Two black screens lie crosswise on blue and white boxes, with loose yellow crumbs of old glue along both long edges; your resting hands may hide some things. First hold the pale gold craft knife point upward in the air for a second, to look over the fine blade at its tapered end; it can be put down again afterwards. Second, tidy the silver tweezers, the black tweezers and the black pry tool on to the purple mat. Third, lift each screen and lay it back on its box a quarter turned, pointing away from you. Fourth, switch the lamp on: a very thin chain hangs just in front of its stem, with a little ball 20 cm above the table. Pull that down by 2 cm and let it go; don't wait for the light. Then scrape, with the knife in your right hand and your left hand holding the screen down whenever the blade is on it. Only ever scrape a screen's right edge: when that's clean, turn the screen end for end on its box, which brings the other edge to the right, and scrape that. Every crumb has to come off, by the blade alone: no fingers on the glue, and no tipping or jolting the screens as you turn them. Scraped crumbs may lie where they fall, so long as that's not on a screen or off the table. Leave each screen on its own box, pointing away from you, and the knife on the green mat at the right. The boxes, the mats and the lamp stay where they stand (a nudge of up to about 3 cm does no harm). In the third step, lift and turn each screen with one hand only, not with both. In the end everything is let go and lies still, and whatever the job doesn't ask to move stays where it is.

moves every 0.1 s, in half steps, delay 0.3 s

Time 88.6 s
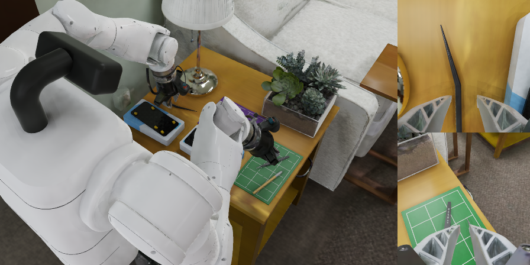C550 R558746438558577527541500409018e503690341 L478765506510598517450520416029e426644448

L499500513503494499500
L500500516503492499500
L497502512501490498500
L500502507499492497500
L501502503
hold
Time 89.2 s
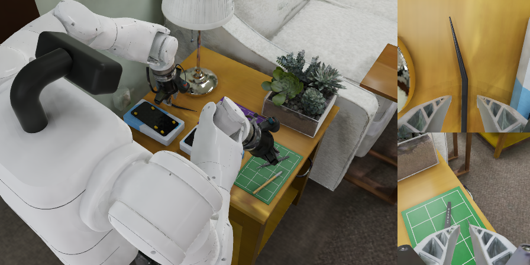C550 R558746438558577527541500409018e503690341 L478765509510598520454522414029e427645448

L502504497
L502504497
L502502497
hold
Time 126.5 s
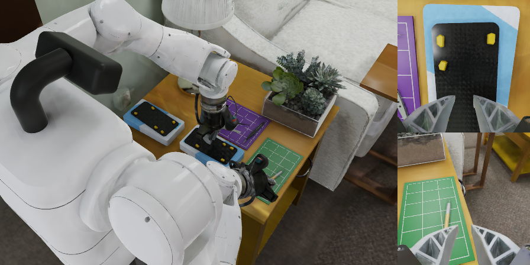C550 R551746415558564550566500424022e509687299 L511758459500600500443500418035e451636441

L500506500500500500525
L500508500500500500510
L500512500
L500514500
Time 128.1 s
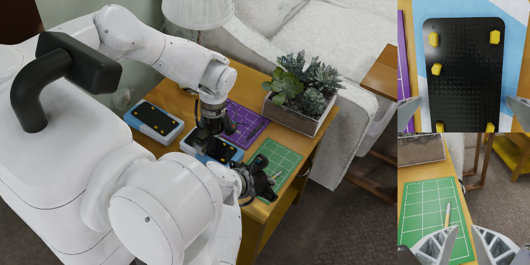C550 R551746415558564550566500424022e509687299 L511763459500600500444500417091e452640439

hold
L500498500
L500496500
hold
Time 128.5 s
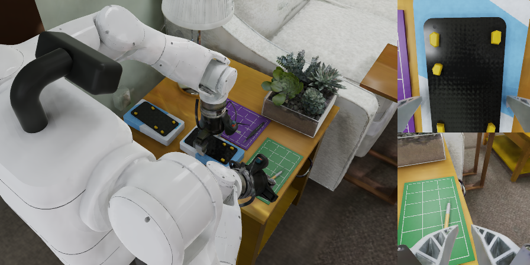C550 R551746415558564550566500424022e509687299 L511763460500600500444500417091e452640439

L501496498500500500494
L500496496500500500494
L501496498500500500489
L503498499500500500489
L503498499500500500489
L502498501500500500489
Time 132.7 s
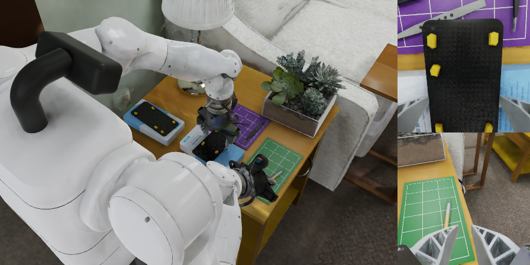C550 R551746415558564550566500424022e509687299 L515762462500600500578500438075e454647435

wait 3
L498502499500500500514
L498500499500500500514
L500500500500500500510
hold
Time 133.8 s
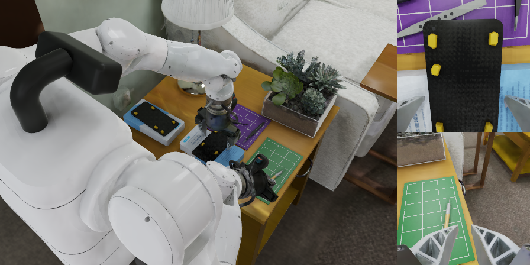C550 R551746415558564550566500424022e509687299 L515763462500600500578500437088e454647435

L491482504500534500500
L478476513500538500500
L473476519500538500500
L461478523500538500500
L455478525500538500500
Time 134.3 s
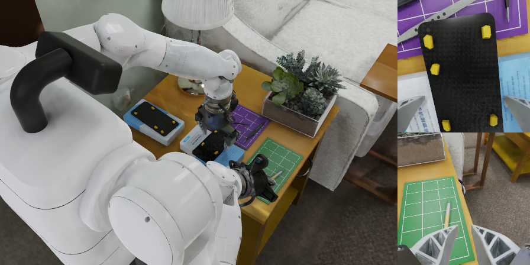C550 R551746415558564550566500424022e509687299 L513761462500600500564500423088e451644438

L445480530502538501500
L441482532500538500500e475446522
L438484533500536500500e477444519
L431484545503538502500
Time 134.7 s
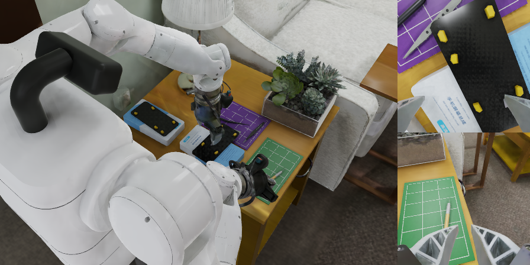C550 R551746415558564550566500424022e509687299 L504757467500600500539500408088e445636444

L459490527502522501500
L458492524500520500500
L450492526498532499500
L454494526502520501500
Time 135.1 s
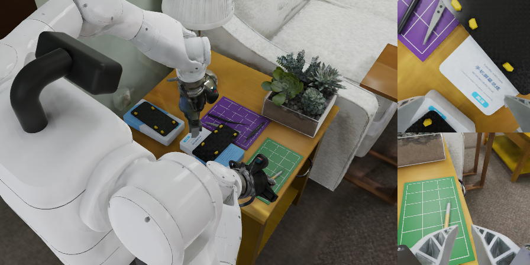C550 R551746415558564550566500424022e509687299 L494755473500600500518500402088e440629447

L458494524502522501500
L450494529500534500500
L457496526500520500500
L461498523500520500500
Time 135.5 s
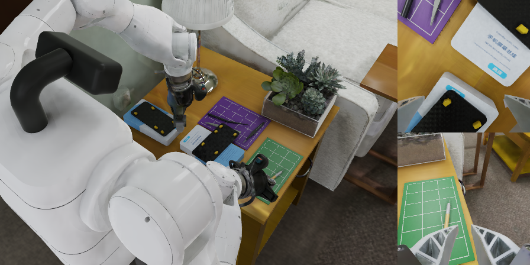C550 R551746415558564550566500424022e509687299 L485754477500600500500500400088e436625449

L456500523500532500500
L462498521502520501500
L470500515500518500500
L473502514498526499500
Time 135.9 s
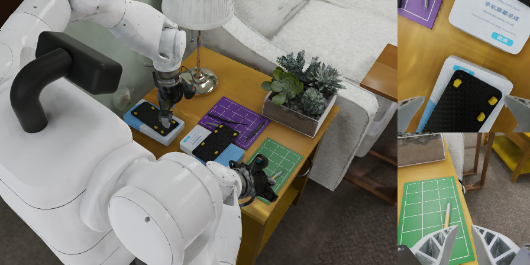C550 R551746415558564550566500424022e509687299 L475754483500600500476500403088e433622450

L466504517500522500500
L475502518502520501500
L481502512500522500500
L487504511500518500500
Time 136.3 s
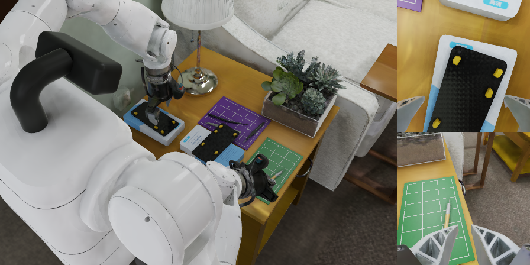C550 R551746415558564550566500424022e509687299 L469755486500600500461500408088e431621450

L487502511500514500500
L491502507500510500500
L491506504500514500500
L491510507500522500500
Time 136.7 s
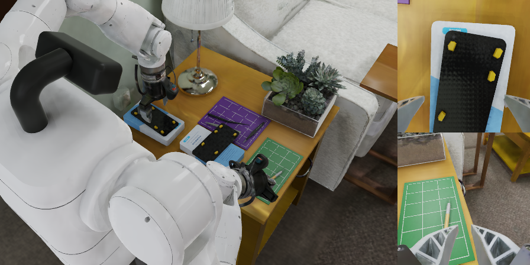C550 R551746415558564550566500424022e509687299 L466756487500600500450500414088e430621451

L490512506500526500500
L493508503500514500500
L497504501
hold
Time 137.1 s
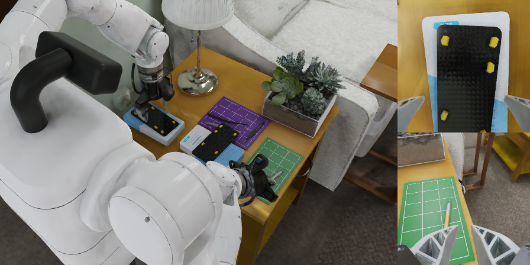C550 R551746415558564550566500424022e509687299 L464757488500600500436500423088e430622451

hold
L502506501
L503512499
L501512498
L504512498
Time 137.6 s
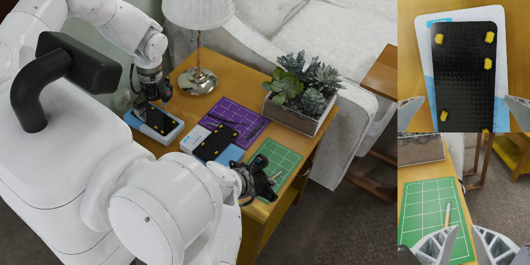C550 R551746415558564550566500424022e509687299 L464758488500600500436500423088e430622450

L505512499
L504510498
L504510498
L504512498
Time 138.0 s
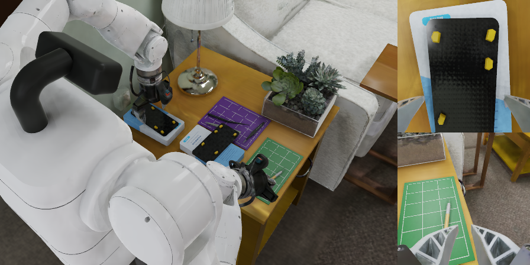C550 R551746415558564550566500424022e509687299 L463760488499600500436500423088e431624450

L504512498
L504508498
L505504499
L507502500
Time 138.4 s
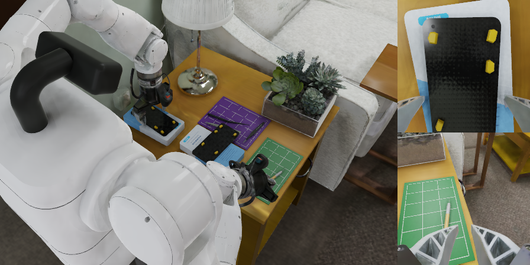C550 R551746415558564550566500424022e509687299 L463763488499600500436500423088e432626450

L504502500
L504502500
L504504500
L505504499
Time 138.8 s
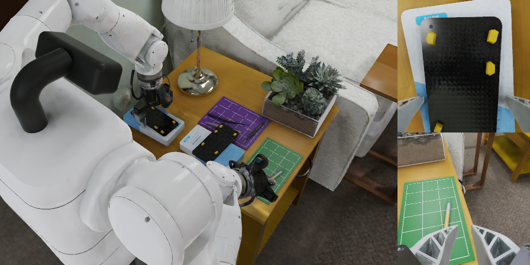C550 R551746415558564550566500424022e509687299 L463763488499600500436500423088e432627450

L500500500
hold
hold
hold
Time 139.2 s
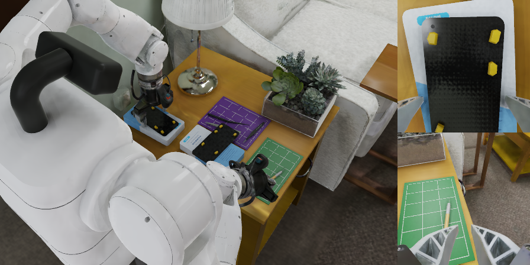C550 R551746415558564550566500424022e509687299 L464763488500600500436500423088e432627450

L501500498500500500494
L504500498500500500494
L504500498500500500489
L503500499500500500489
L501500498500500500489
L501500498500500500489
L501500498500500500494
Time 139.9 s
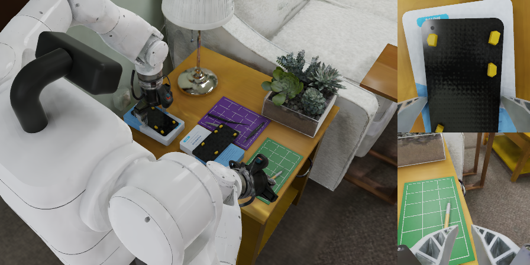C550 R551746415558564550566500424022e509687299 L464763488500600500436500424076e432627450

L500500500500500500494
L500490500500500500494
L500482500500500500504
L501472505502516501500
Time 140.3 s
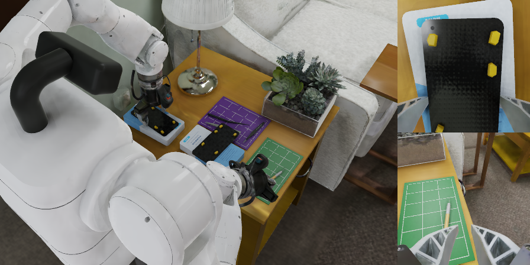C550 R551746415558564550566500424022e509687299 L464763488500600500436500424075e432626450

L500468507502532501500
L503468507500538500500
L502470508500538500500
L502478508500538500500
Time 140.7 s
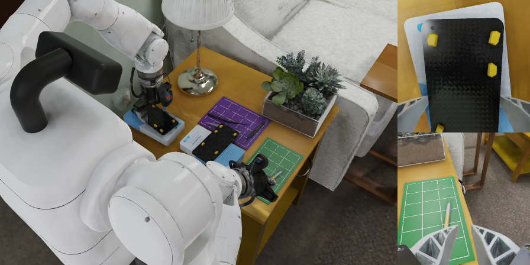C550 R551746415558564550566500424022e509687299 L464760488500600500430500429075e432624450

L503484507500538500500
L501492505502538501500
L500496507503538499500e497498501
L500498504500538500500e495500501
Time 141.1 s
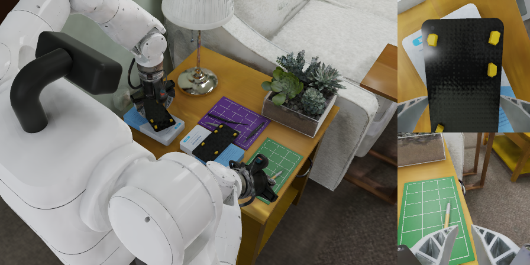C550 R551746415558564550566500424022e509687299 L465755488500600499411500455075e433619450

L503498502498536499500
L506500506500536500500
L500500507502536501500
L499500506502538501500
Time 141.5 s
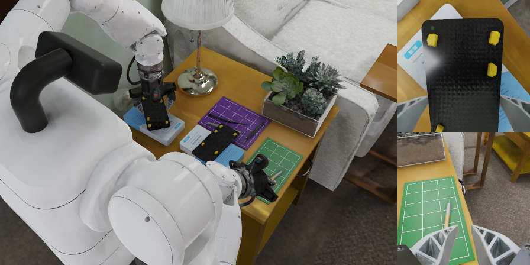C550 R551746415558564550566500424022e509687299 L465755489500600500402500482075e433619449

L499498506500538500500
L501498505500538500500
L501496510502536501500
L500506507502536501500
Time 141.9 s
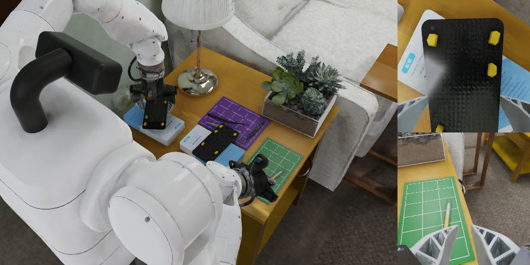C550 R551746415558564550566500424022e509687299 L466755489500600500400500510075e435619449

L502514508500538500500
L498520503499538502500e499524502
L497520505502536501500e497524501
L503520502498530499500
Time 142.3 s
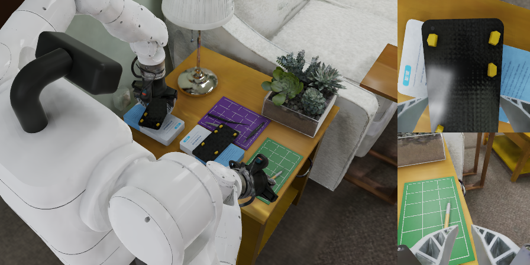C550 R551746415558564550566500424022e509687299 L467756490501600500407501537075e436620449

L500518504500526500500
L497516505502522501500
L495510504502514501500
L497510505
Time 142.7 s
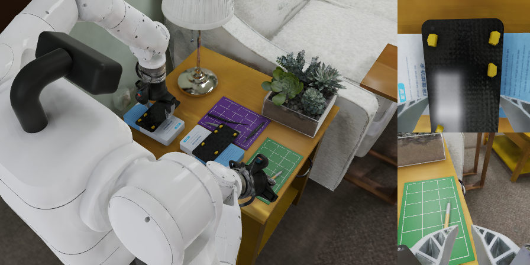C550 R551746415558564550566500424022e509687299 L467760491501600500419500558075e437624448

L497512505
L498512503
L500510504
L500504504
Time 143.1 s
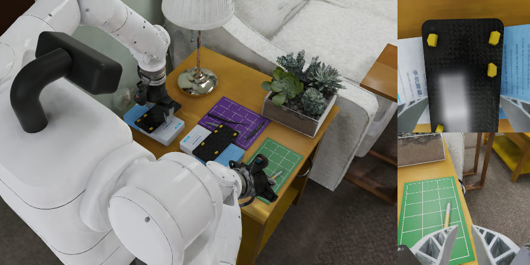C550 R551746415558564550566500424022e509687299 L467762491500600500422500563075e438626448

hold
hold
hold
R498526515 L501500503500500500514
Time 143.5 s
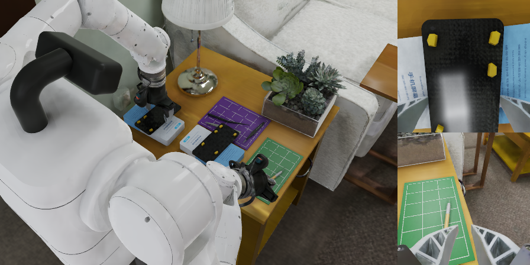C550 R551746415558564550566500424022e509687300 L467763491500600500422500563075e438628448

R493552531 L501500503500500500514
R492548530 L499500502500500500510
R497544533 L501494503504502493500
R499554537 L505488508511504486500
R498562538 L503482511513504482500
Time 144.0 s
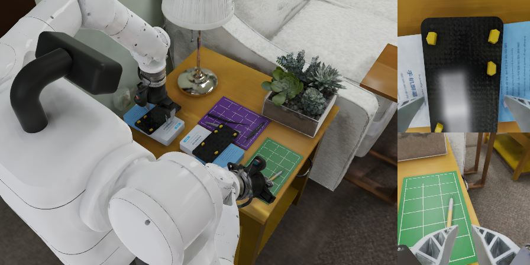C550 R550753418558564550565500424022e508689304 L467763491500600501422500563088e437627448

R499542530 L499484506510502487500
R500514516 L505468519513504482500
R500500507 L517450538521508473500
L516440547523506474500
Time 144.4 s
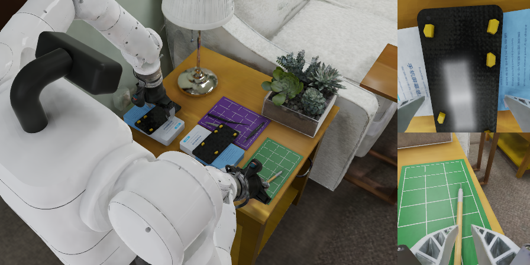C550 R550764424558564550565500424022e507691311 L468761493511599508424503565088e433621450

L517442542518504478500
L517448538516504481500
L515448541516504481500
L517444542516504481500e460482502
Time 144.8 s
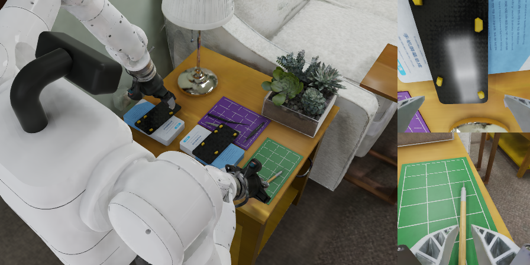C550 R550764425558564550565500424022e507691313 L472751501529593521429506570088e425614451

L518442548517504482500
L515462530510502487500
L515462530510502487500
L518452541516504484500
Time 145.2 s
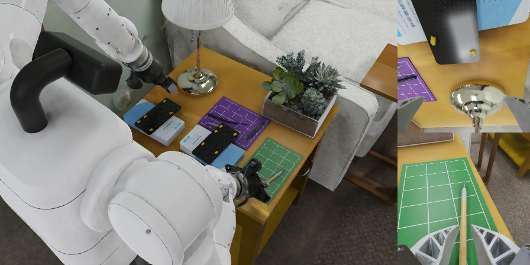C550 R550764425558564550565500424022e507691313 L476740510542586531432506573088e419610451

L518442548518504481500
L510466527511502490500
L509466531512502488500
L516454540516504484500
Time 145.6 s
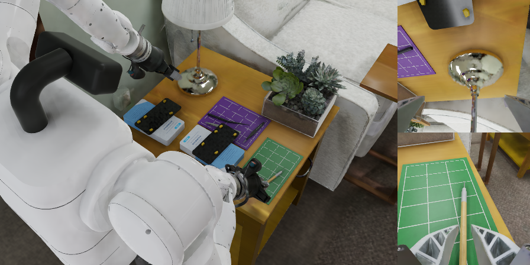C550 R550764425558564550565500424022e507691313 L480731516552577537436507576088e415609451

L512454542517502482500
L509472524511500490500
L507480520510500492500
L508478521512502488500
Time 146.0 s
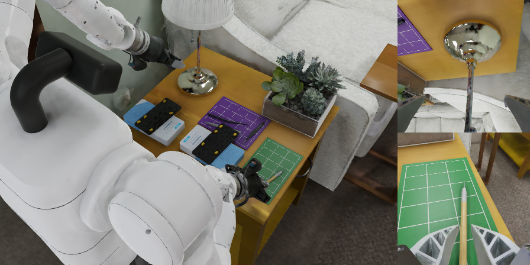C550 R550764425558564550565500424022e507691313 L483724522559569542438505578088e412609451

L505480519512502488500e483518501
L502486515510502492500
L502486515510500492500
L503490511506500494500
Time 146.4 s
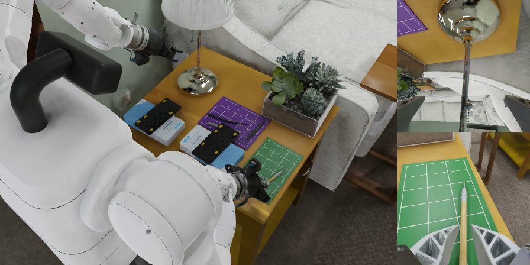C550 R550764425558564550565500424022e507691313 L485719526565560547439504579088e411611451

L501496510507500492500
L503492511511500490500
L500498507510502492500
L500496507511502490500
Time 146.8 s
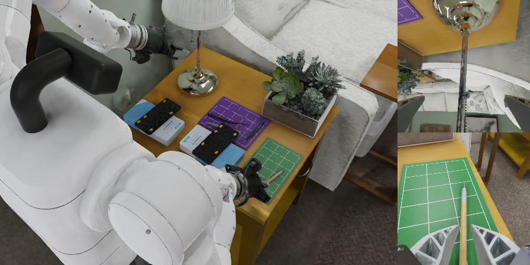C550 R550764425558564550565500424022e507691313 L486716529568554550440503580088e409613452

L499494509511500490500
L497502505508500495500
L498502503
hold
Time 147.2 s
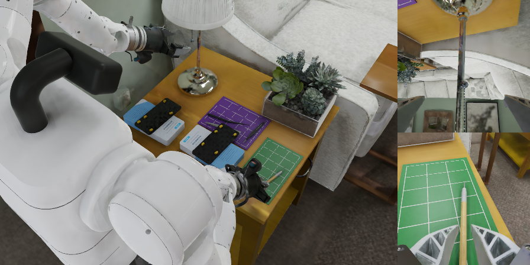C550 R550764425558564550565500424022e507691313 L487714530573543553441501581088e408617452

hold
hold
L513506510500500500460
L525514517500500500460
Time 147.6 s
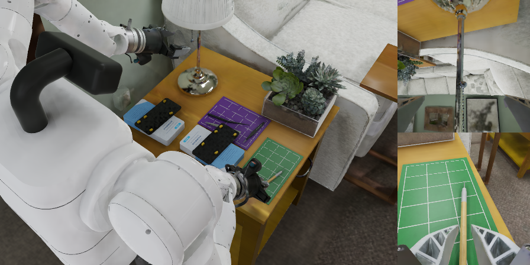C550 R550764425558564550565500424022e507691313 L487715530573542553441500581088e409619452

L531518518500500500460
L526520515500500500472
L522518513498500499484
L517514510497500501494
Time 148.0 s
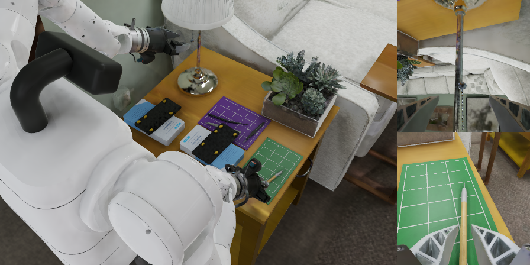C550 R550764425558564550565500424022e507691313 L490716533573542554441499581049e411621453

L514510508
L512508507
L510510506
L509510508
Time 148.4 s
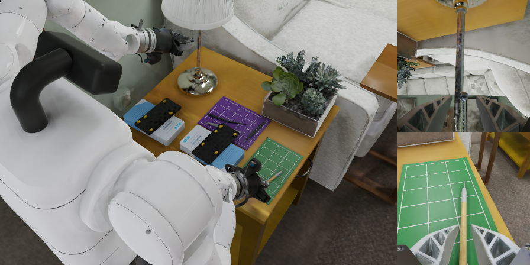C550 R550764425558564550565500424022e507691313 L495719536573542553441500581027e415626453

L509508508
L509506505
L503504502
hold
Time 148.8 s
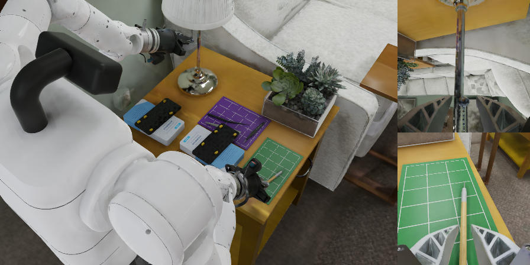C550 R550764425558564550565500424022e507691313 L497720537573542553441500581027e417628452

hold
hold
L500502500500500500494
L500502500500500500494
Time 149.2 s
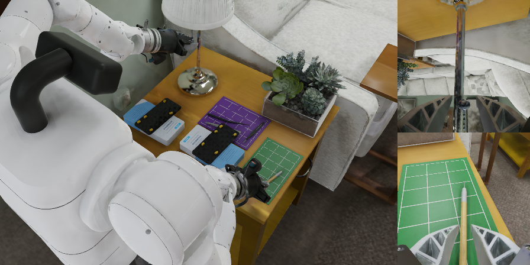C550 R550764425558564550565500424022e507691313 L497720537573542553441500581027e418629452

L500500500500500500489
L500498500500500500489
L500498500500500500491
L500500500500500500494
hold
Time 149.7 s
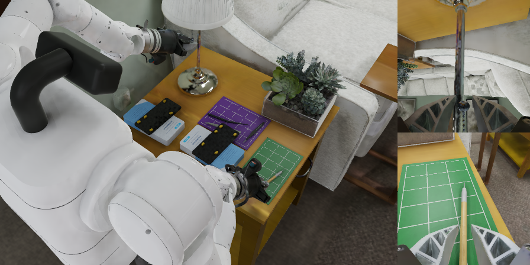C550 R550764425558564550565500424022e507691313 L497721537573542553441500581016e418629452

hold
hold
hold
hold
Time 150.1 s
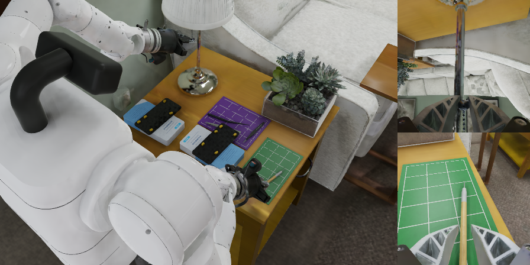C550 R550764425558564550565500424022e507691313 L497720538573542553441500581010e418630452

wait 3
L500510500
L500518500
L500518496
L499520495
L499518497
L499522495
L499522495
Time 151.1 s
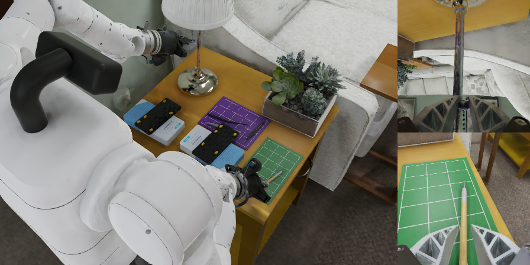C550 R550764425558564550565500424022e507691313 L498722538573542554441500581010e419631452

L499522495
L500518496
L500512496
L499508497
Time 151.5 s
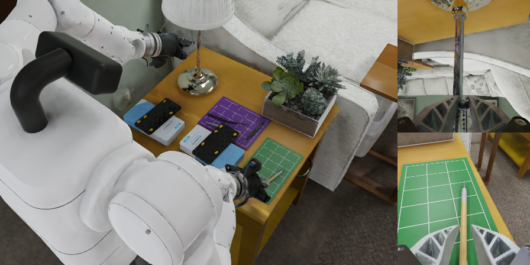C550 R550764425558564550565500424022e507691313 L497725538573542554441500581010e419634452

L498508496
L499508495
L499508495
L499506495
